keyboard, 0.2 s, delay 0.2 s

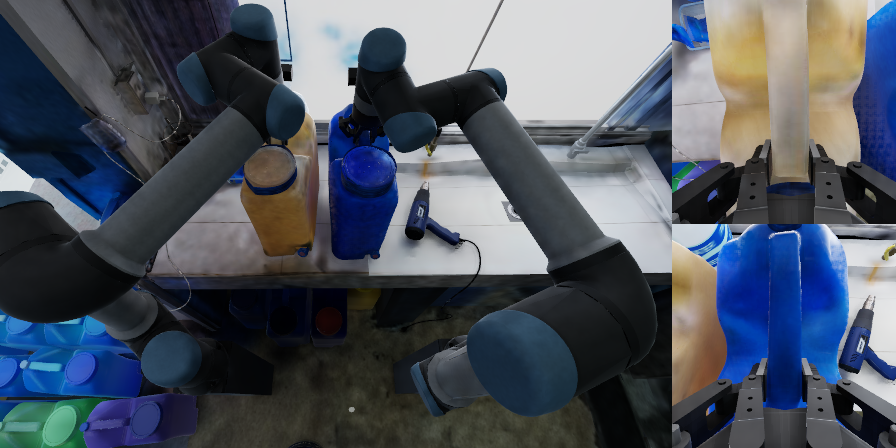R 78 595 569, -1 97 25, 100 0 4, 26. L -141 606 574, -1 100 0, 100 1 -6, 27. Camera 1028, 1 88 48, 100 -1 0

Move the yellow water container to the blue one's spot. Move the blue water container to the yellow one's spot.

R> x25 L> d8 r22 s38 q1 x27
